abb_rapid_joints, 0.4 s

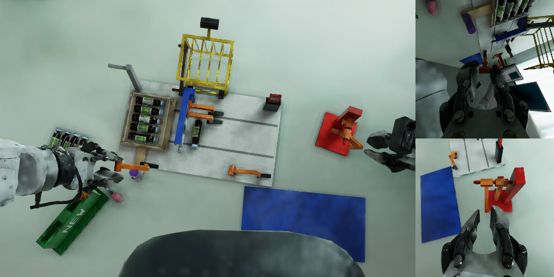R joints -4 -16 -28 -72 -52 -52 -32, 389 -355 99, 24 78 -57, 93 -35 -8, 21. L joints 31 -10 -14 -118 -110 40 1, 335 193 169, 18 -63 -76, 93 -15 34, 22. Camera 183 5 1028, 24 0 -97, 0 -100 0
T_ROB_R: MoveAbsJ [-3.9,-16.3,-28.1,-71.9,-52.4,-52.2,-31.7], vmax, fine, tool0;
T_ROB_R: g_MoveTo 21.0;
T_ROB_L: MoveAbsJ [30.9,-10.5,-14.2,-117.9,-110.4,39.6,1.0], vmax, fine, tool0;
T_ROB_L: g_MoveTo 22.4;

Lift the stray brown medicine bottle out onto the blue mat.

T_ROB_R: MoveAbsJ [0.2,-7.1,-27.7,-81.6,-45.0,-54.1,-18.7], vmax, fine, tool0;
T_ROB_R: g_MoveTo 21.7;
T_ROB_L: g_MoveTo 8.5;
